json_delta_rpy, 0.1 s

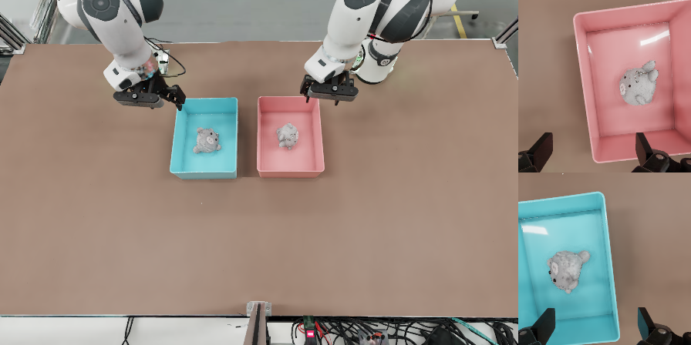R 353 -293 251, -1 0 -100, -9 -100 0, 86. L 339 212 254, 0 0 -100, -13 -99 0, 86. Camera 826 24 936, -34 -2 -94, 0 100 -2

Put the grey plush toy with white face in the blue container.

{"done": true}
